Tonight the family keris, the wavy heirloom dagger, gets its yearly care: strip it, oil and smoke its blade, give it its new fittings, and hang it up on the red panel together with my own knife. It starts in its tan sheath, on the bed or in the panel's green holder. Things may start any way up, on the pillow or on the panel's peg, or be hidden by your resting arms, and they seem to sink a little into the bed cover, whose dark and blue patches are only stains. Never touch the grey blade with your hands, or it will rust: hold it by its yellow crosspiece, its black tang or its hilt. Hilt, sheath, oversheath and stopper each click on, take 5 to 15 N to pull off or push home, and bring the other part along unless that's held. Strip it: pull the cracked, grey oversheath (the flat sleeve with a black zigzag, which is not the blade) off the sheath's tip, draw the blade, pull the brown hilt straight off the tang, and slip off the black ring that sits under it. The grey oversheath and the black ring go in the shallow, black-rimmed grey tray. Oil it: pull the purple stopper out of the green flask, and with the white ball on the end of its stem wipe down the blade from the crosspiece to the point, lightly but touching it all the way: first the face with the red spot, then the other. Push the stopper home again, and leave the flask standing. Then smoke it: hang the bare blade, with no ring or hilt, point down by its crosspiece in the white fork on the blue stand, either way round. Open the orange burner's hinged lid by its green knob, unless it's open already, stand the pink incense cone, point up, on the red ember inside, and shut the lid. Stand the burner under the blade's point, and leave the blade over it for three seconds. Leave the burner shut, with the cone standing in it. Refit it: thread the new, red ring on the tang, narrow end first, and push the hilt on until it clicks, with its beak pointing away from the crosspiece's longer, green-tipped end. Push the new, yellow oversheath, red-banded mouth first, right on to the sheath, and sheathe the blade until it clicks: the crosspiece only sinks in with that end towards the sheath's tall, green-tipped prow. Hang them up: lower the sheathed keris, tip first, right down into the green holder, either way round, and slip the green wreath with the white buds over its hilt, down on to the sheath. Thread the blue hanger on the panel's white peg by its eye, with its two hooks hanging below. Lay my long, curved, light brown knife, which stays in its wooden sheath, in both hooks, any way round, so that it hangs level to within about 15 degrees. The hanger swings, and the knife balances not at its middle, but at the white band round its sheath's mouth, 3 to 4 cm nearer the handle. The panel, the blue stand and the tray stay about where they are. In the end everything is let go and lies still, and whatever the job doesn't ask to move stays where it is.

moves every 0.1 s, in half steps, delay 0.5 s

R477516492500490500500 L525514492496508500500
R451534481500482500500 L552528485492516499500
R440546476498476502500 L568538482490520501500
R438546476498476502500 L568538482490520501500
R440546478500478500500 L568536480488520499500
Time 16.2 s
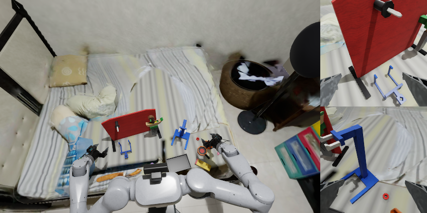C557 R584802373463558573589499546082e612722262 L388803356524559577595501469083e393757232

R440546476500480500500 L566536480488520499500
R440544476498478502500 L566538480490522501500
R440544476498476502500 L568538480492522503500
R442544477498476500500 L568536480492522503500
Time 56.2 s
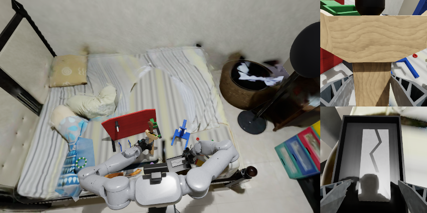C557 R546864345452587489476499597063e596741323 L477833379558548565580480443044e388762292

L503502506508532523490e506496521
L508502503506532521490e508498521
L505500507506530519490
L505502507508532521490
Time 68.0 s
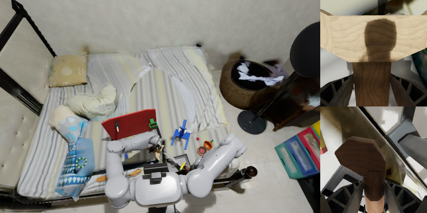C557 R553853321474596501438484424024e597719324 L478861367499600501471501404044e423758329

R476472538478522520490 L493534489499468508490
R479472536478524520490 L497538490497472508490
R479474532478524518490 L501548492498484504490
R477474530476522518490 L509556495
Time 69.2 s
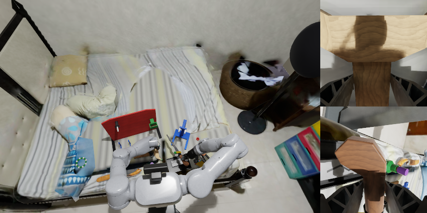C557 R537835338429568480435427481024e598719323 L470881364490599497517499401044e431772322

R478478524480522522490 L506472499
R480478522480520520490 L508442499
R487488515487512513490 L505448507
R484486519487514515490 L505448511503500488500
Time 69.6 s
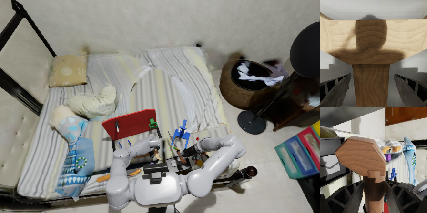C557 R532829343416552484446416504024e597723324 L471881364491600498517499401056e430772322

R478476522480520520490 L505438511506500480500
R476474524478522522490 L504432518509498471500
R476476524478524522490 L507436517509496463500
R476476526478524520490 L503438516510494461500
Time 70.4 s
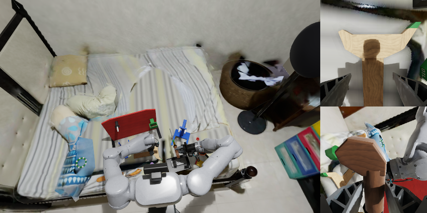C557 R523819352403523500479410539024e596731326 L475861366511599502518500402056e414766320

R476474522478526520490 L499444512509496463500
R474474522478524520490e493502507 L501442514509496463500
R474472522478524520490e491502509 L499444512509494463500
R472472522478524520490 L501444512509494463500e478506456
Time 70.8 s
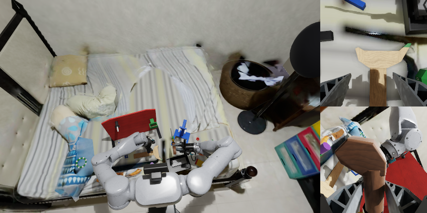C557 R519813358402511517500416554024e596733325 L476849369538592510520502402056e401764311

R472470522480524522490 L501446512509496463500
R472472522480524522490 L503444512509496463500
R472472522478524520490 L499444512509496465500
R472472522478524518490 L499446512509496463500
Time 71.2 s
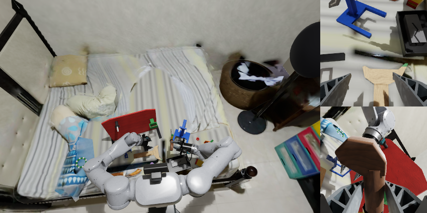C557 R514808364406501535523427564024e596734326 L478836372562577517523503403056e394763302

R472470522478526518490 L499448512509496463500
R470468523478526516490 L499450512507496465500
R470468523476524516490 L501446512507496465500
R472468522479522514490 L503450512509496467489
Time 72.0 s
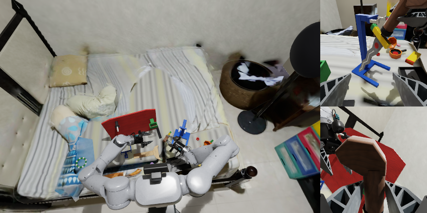C557 R505797375429497571566461564024e593734328 L479810378591528530530502405054e390766292

R489488509491508505490 L506478503503500486491
R485486507493506505490 L504482502503500486494
R489488507496506504490 L504486504503498490500
R489490505496504504490 L504490502501500492500
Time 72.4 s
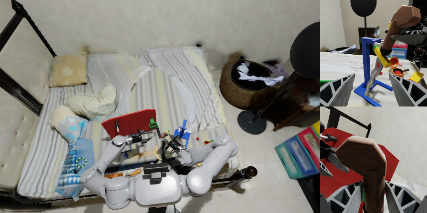C557 R503794377436500577573469561024e593733329 L480805379594515531532501405046e392768291

R491490505496504504490 L504488502501500492500
R491492505498504504490 L504488502503500492500
R491492505498504504490 L504488502503500492500
R492494503496504504490 L504492500503500492500
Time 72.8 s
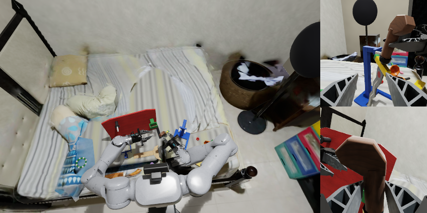C557 R501792379441503581578474558024e592732330 L480801380594506532532501405037e393770291

R494496499 L504496500
R496496500
hold
hold
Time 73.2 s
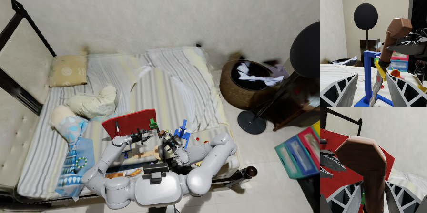C557 R500791380443504582580477556024e591732331 L480799380595502532532500405037e393770291

hold
hold
hold
R489488511489510505490
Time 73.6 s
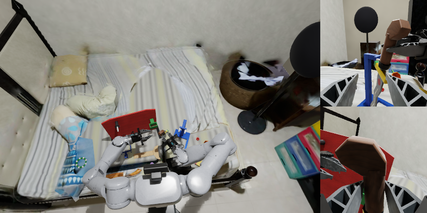C557 R500791380444504583580478555024e590732332 L481798380595500532532501405037e394771291

R480478522479522510490
R470468519481522512490
R472472516485518511490
R479478512487514509490
R485486507493508505490e496510502
R489488507494506503490e498512500
R495496508491508505490
R491490507493508505490
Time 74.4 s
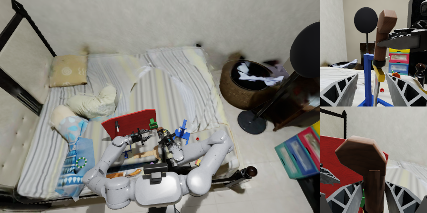C557 R497787384458513590590491543024e587732334 L481798380595500532532501405037e394771291

R491494505494508503490
R492494503494506503490
R492494503494506503490
R493492505496506502490
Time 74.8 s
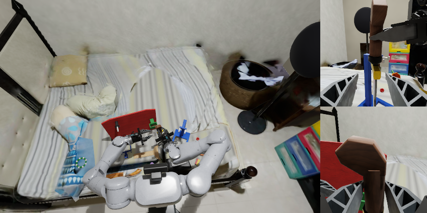C557 R495785386463517591592497538024e585733336 L481798380595500532532501405037e394771291

R494494503498504502490e500514498
R496496502e505514494
hold
hold
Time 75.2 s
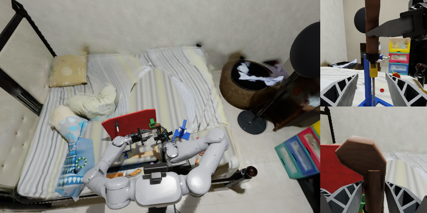C557 R494784388468521592594501533024e583733337 L481798380595500532532501405037e394771291

hold
hold
hold
hold
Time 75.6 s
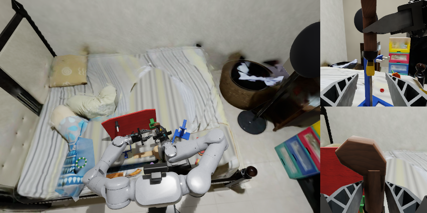C557 R493782388469521593595502532024e583734337 L481798380595500532532501405037e394771291

hold
L525496510498500504500
L550494523495500508500
L560490522
L553494517
L537500511
L527502509
Re507510493 L514502505500500500463
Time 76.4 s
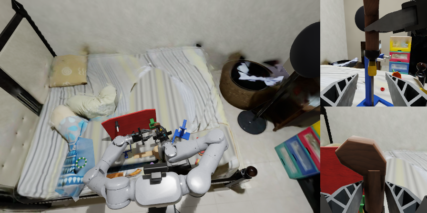C557 R493783388469521593595502531024e583734337 L485798382594503533533499406037e396772293

Re507510493 L506502501500500500463
L500502500500500500477
L500500500500500500486
L500500500500500502486
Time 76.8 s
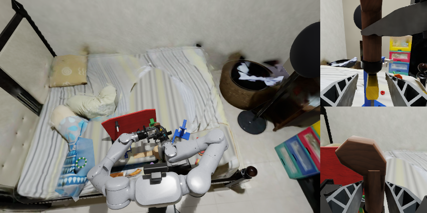C557 R493783388469521593595502531024e583735337 L493797385594503533533500405037e399774296

L500500500500500502486
R500494500
R500484500
R500474500
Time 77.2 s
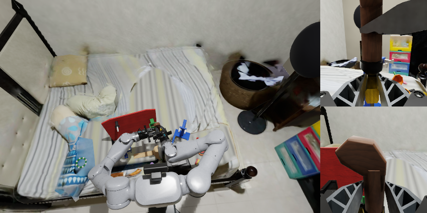C557 R493782388469521593595502531024e584736336 L494798385595503533533499405014e400774297

R500468500
R498458502 L496508502
R498450502 L494512501
R496452504e515494489 L494516501
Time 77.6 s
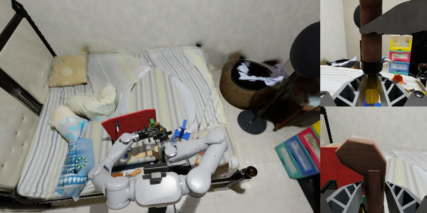C557 R493782388469522593595502531024e584735336 L494797385595503532532500405014e400774297

R496456504e513498489 L494518501
R500478498
R498480498
R498482498
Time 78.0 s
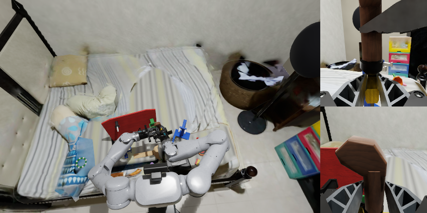C557 R494778388470524592595501531024e586733335 L495795385595501532532501405014e400774297

R498486498
R498486498
R498486500
R498486500
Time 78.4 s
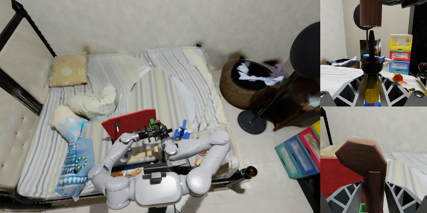C557 R493771388469522593595502531024e587732334 L494798385594504533533500405014e400774297

R498488498
R498492498
R498496498
hold
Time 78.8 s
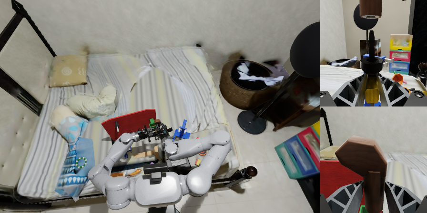C557 R493769388469522593595502531024e588731334 L494798385594504533533500405014e400774297

hold
hold
hold
hold
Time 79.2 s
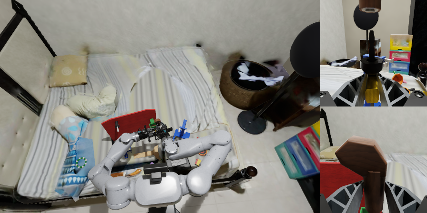C557 R493768388469521593595502531024e588730333 L494798385594504533533500405014e399774297

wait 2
R510510479494504501490
R522520460488506501490
R519530472482510502490 L489496471500506498490
R512534497480514502490 L477494444500512498490
R503530508482514504490 L466496433502512500490
R501522508488510503490 L474498453502508500490
R501528508488510503490 L476498452500510500490
R505538511484512503490 L473494441500512498490
R505542512482514502490 L466494433500512498490
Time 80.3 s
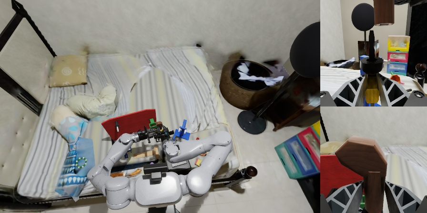C557 R497773384475532592597506524024e588731333 L492797379596502528528499404014e398773295

R503528510486510503490 L474498453500508500490
R501530508486510503490 L476498454502510500490e485492470
R505538509484512505490 L473494441502512500490e483488466
R505544507482514504490 L468496433500512500490
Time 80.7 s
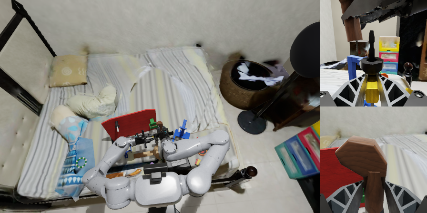C557 R497779385482541589598511515024e585733336 L488796368598501521521499402014e392770289

R504530504488510503490 L476498452500510500490
R504540504482512504490 L488500481
R508560503473518508490e483502510 L494500497
R510570503469522509490e481504510
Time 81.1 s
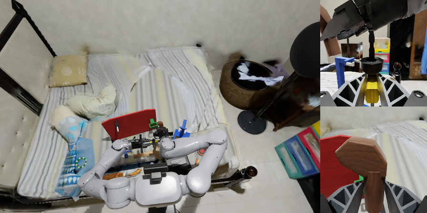C557 R499786387488551585599514506024e583735337 L483795357599500513513500401014e389767284

R510570501471522509490
R508570497471522509490
R509576491469522509490
R505548494481514506490
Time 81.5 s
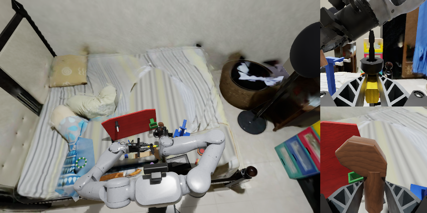C557 R500795387494563577598518493024e581737338 L481794351600500508508499400014e386765280

R507548493481514506490e494504503
R507562487475518510490e494506501
R513570487473522510490
R512574483473522512490
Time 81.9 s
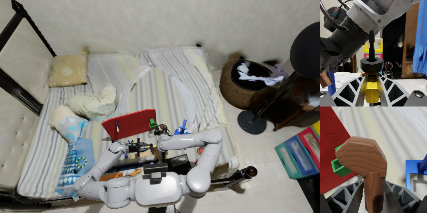C557 R502809386499578562594521475024e578740339 L480794351600500508508500400014e386765280

R507550489481514508490
R509550485481514506490
R510562481477518508490
R512554483481514506490
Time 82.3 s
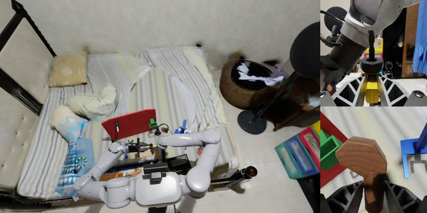C557 R503820383501587548589521460024e577743339 L480795351600500508508500400014e386765280

R510554481481514506490
R510562477477518510490
R510554481481516506490
R510554479481516506490
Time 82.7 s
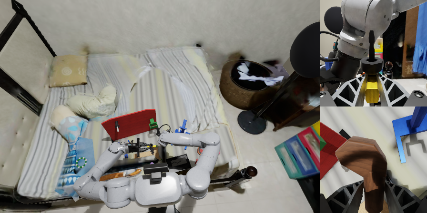C557 R504831380499594534582520447024e577748337 L480795351600500508508500400014e386765280

R507562472479518510490
R510554477483516508490
R510554475481516506490
R511562471479518508490
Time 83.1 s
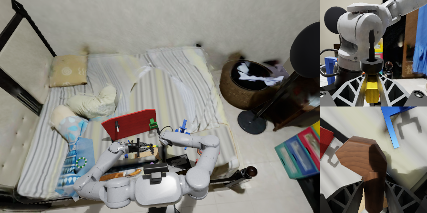C557 R506842376497598522576516437024e577753335 L480795351600500508508500400014e386765280

R511556473481516506490
R509556471481516508490e497548468
R507562470479518510490e494556461
R511560465479516508490
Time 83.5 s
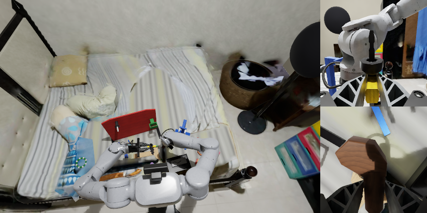C557 R507851372492599510567513427024e577759332 L480795351600500508508500400014e386765280

R509560469481516506490
R506564474481518508490
R506572478488510505490e469548471
R503566488e467548471
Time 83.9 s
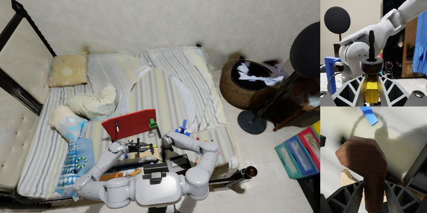C557 R508864366485599496556505417024e575766328 L480795351600500508508500400014e386765280

R495546484
R497532488
R500526496
R500518496498500498514
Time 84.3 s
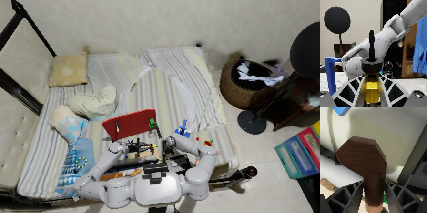C557 R510875364480597489549501413024e572773323 L480795351600500508508500400014e386765280

R500508496498500498513e491512491
R500504496498500500512e495510489
R499504494
R503504494
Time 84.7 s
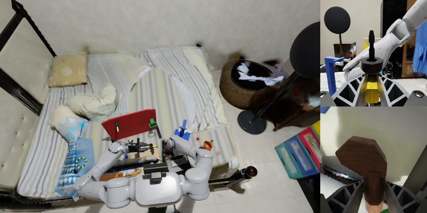C557 R509881362480597488549500413024e569778321 L480795351600500508508500400014e386765280

R500502496
R502502496
R503492494
R501482494
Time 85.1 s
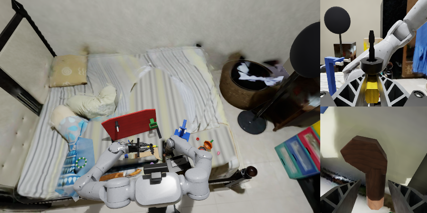C557 R509882362480597488549499413036e568779320 L480795351600500508508500400014e386765280

R502478496
R504482498
R504486500
R502490498e505506488
R502490498e503508488
R499492494
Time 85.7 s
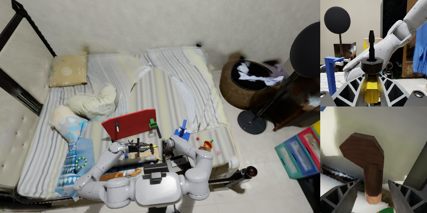C557 R509879362480597487549499413036e569778320 L480795351600500508508500400014e386765280

R501492494
R504494496
R504498498
R504500498
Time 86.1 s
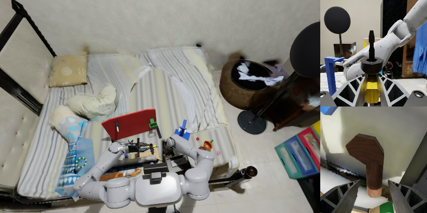C557 R509876362480597488549499413036e571778319 L480795351600500508508500400014e386765280

hold
hold
hold
hold
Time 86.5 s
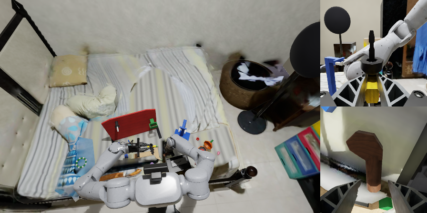C557 R509875362480597488549499413036e572778318 L480795351600500508508500400014e386765280

R499476484502498500500
R497448470502494504500
R497436464501492506500
R499440462503492506500
R496442455505488509500
R496444451503488510500
R503466470501494506500
R503466472502494504500e524494476
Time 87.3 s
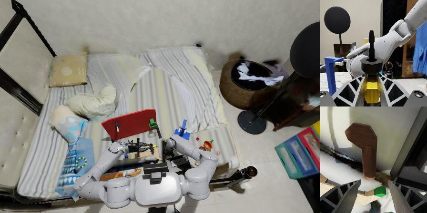C557 R508866357478597488551501414036e578776316 L480795351600500508508500400014e386765280

R496452461503490508500e529490473
R492442453503488510500
R499468472501492506500
R498464476503492506500
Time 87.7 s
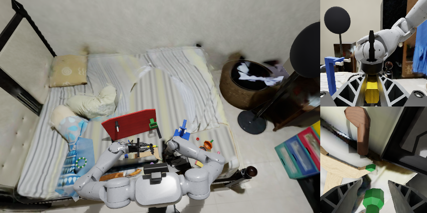C557 R507856350473596489557507418036e586772312 L480795351600500508508500400014e386765280

R493450467505490509500
R492438461505486511500
R496464476503492506500
R496462482505492507500
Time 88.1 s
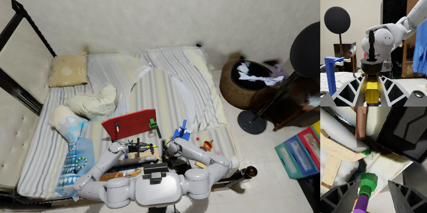C557 R506847343469594489562511422036e591769308 L480795351600500508508500400014e386765280

R492446475505488511500
R489432471507486513500e522480480
R495460484505492507500e512494481
R494462481505490509500
